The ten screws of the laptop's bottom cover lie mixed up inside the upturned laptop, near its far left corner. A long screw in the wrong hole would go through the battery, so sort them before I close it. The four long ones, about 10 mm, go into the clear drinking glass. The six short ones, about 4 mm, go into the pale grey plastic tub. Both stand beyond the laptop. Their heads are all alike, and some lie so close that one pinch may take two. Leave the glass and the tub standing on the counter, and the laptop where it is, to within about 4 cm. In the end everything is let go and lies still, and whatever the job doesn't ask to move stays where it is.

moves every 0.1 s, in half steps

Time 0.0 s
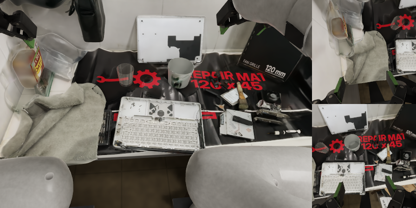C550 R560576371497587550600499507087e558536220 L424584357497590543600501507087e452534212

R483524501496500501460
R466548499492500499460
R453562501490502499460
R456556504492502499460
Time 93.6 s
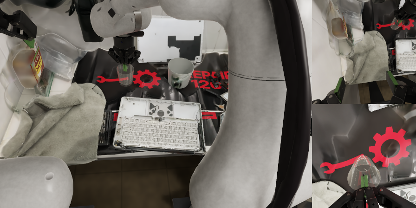C550 R482657422500600498600500494001e531531333 L424584357497590543600501507087e452534212

R499528502504478501498
R499516502501488503498
R498516499
R497514501499496502498
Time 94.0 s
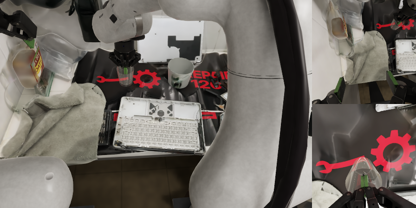C550 R482660422500600499600500502001e531532334 L424584357497590543600501507087e452534212

R497518503
R495518502502496501498
R497518501
R497516501
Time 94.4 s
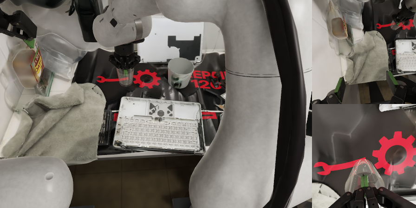C550 R482663422500600499600500504001e531533335 L424584357497590543600501507087e452534212

R497512501
R499506502
hold
hold
hold
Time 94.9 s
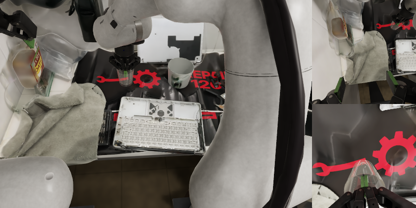C550 R482664422500600499600500504001e531533336 L424584357497590543600501507087e452534212

R497502501499498502514
R497502501499498502512
R497500501499500502510
R498498499
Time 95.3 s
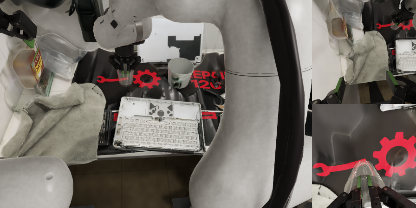C550 R482664422500600499600500504013e531533336 L424584357497590543600501507087e452534212

R499480497500494500500
R501462498498488499500
R504444495496476499500
R506440496496466499500
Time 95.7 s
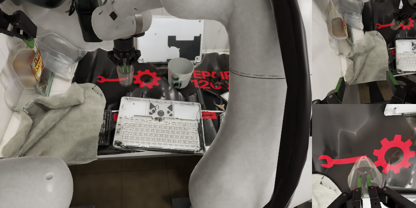C550 R482656422500600498598500518012e533530333 L424584357497590543600501507087e452534212

R506448487496464499500
R510454478496464499500
R513472468494464498500
R519484464496464499500
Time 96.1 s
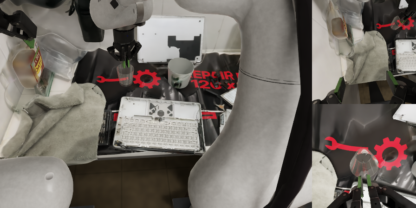C550 R483648419501600496591501541012e535526330 L424584357497590543600501507087e452534212

R519498462496462499500
R517500462497462497500
R515504463497464497500
R514508465497464497500
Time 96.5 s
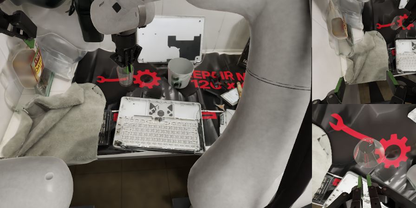C550 R486649410505600493574501567012e537523326 L424584357497590543600501507087e452534212

R518512466499464497500
R517514468499464497500
R515518467499462497500
R514520471499462497500
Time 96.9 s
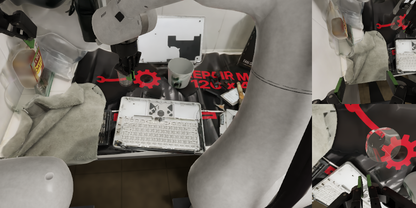C550 R489651404508599493556501583012e538521323 L424584357497590543600501507087e452534212

R513524473499464497500
R513526473499464496500
R513526475499464496500
R513526475499464496500
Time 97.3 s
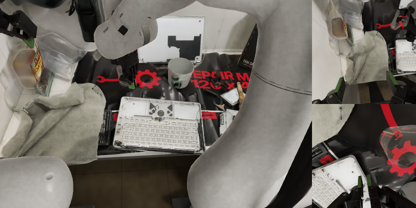C550 R491658398513599495528501596012e538521323 L424584357497590543600501507087e452534212

R513526475501464496500
R513526475501462496500
R512524477501466496500
R510520482501472498500
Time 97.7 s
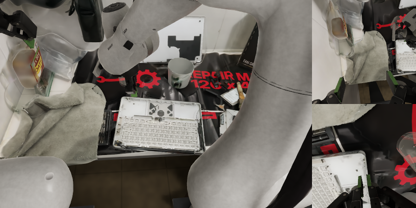C550 R493663393516599499502501600012e538521322 L424584357497590543600501507087e452534212

R508514488501478498500
R505508491501488498500
R504506493
R504506493500496500500
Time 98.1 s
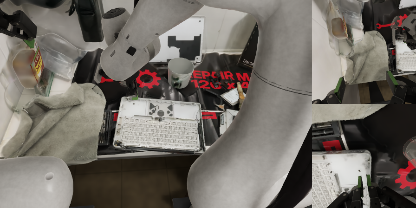C550 R494665391517599500494501600012e538521322 L424584357497590543600501507087e452534212

R506510489
R505510491500496500500
R507510492
R504508493503496499500
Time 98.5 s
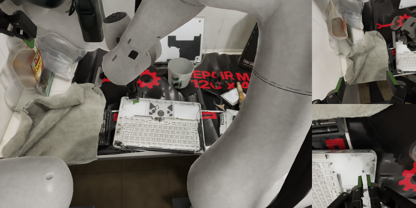C550 R495667389517599500491501600012e538521322 L424584357497590543600501507087e452534212

R503504499
hold
hold
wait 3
R502506501
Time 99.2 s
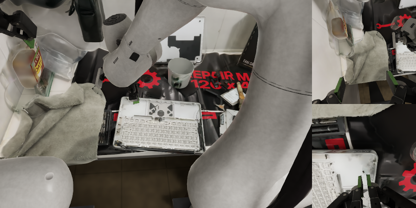C550 R495667389517598502490500600012e538521323 L424584357497590543600501507087e452534212

R502512501
R502516501
R499516502
R499512502
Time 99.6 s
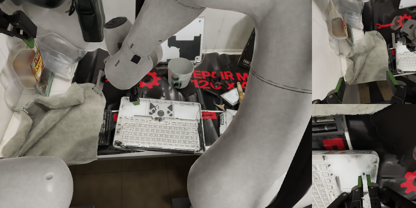C550 R496670389517598501490500600012e538522324 L424584357497590543600501507087e452534212

R497508501
R497506501
hold
hold
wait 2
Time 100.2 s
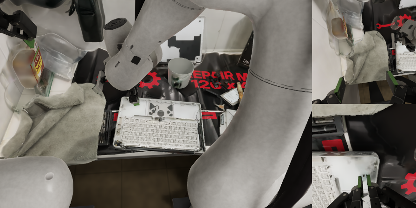C550 R495671389518598502490500600012e537522324 L424584357497590543600501507087e452534212

R500502500500502500487
R500502500500502500487
R500502500498500499489
hold
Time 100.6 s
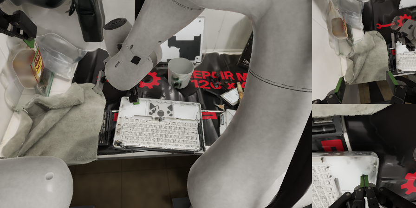C550 R496671389518598501491500600003e537522324 L424584357497590543600501507087e452534212

R500476500
R500450500
R501454498
R502480494
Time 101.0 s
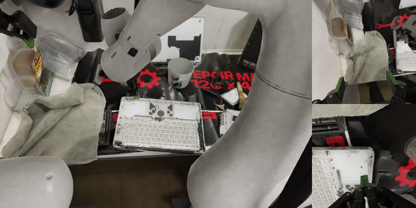C550 R495664389518598501491500600003e538519320 L424584357497590543600501507087e452534212

R502508494
R500504500
R501494503
R501496498
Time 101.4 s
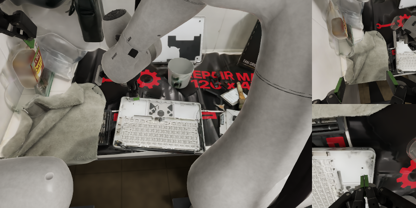C550 R495664389518598501491501600003e539520321 L424584357497590543600501507087e452534212

hold
hold
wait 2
R518486515501508503497
R538472532501514504497
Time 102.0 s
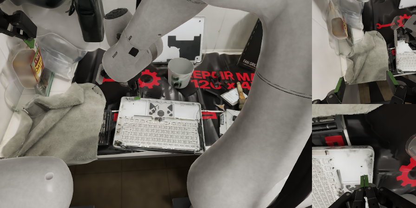C550 R498663391517599501495500600003e539519320 L424584357497590543600501507087e452534212

R553462543500516506497
R548466540498516506497
R541468535499516504497
R542466538499516504497
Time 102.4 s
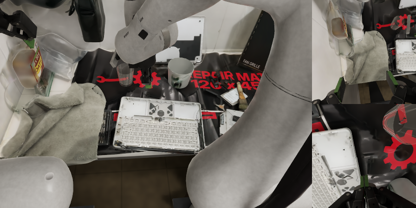C550 R508656400513599499507500600003e544517318 L424584357497590543600501507087e452534212

R546464539499516504497
R546466539499516504497
R544468538501516504497
R544468538501516504497
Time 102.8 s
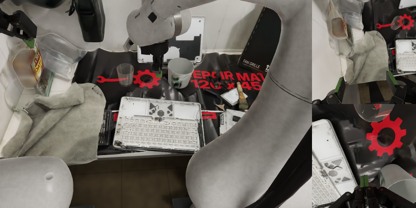C550 R518649408510599498520500598003e547517317 L424584357497590543600501507087e452534212

R548472540500516506497
R549478542498516506497
R549488542501516504497
R548494544501516504497
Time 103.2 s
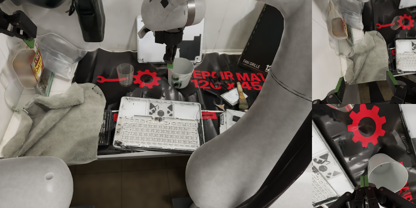C550 R527645416507600498530500595003e549517318 L424584357497590543600501507087e452534212

R548504544501516504497
R550512547501516504497
R538536538501516504497
R528552531502516505497
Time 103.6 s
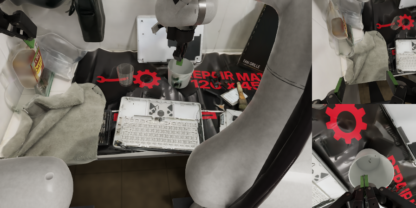C550 R538649425503600498543501590003e553521325 L424584357497590543600501507087e452534212

R513560517503514503497
R507552511501512503497
R502540505501510503497
R501522504501506503497
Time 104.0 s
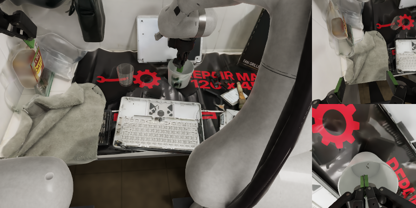C550 R540659427501600499550501586003e553525331 L424584357497590543600501507087e452534212

R502518505
R501518503500502500497
R501524504
R501522504500504500497
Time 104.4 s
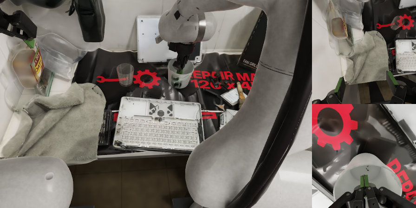C550 R540663427500600499552501586003e554526333 L424584357497590543600501507087e452534212

R501516504
R503512503
R502516505
R502516505502502501497
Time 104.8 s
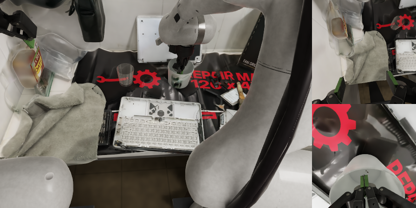C550 R541665427500600499553501585003e554528334 L424584357497590543600501507087e452534212

R501510504
hold
hold
hold
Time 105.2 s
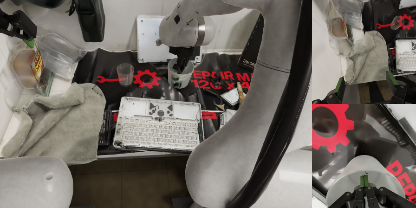C550 R541666427500600500553500585003e554528335 L424584357497590543600501507087e452534212

R500500500500500500514
R500502500500500500510
R500500500500500500509
R500498500
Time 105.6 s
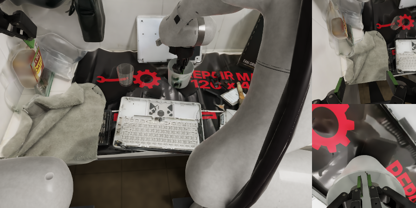C550 R541666427500600500553500585013e554528334 L424584357497590543600501507087e452534212

R495462496498504499500
R492426493499510497500
R482398483497514497500
R479400476495516496500
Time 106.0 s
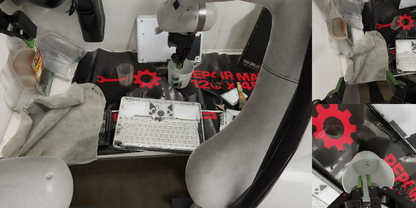C550 R538651426501600498560501580012e552522327 L424584357497590543600501507087e452534212

R467440467495516496500
R458468462498516495500
R450498455498516495500
R452504454498518495500
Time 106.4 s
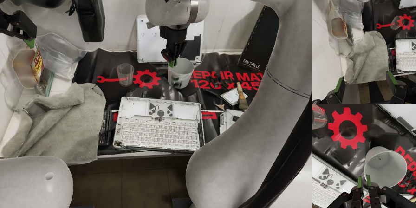C550 R529644418504600495570501572012e549518320 L424584357497590543600501507087e452534212

R455510457497518497500
R454516457497516497500
R453524459497516497500
R454528461498516495500
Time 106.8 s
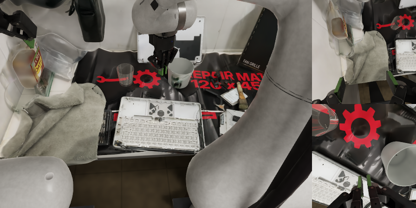C550 R519648408505600492578501562012e546517318 L424584357497590543600501507087e452534212

R458532462498518495500
R457536464497518497500
R457536464497516497500
R457534464497516497500
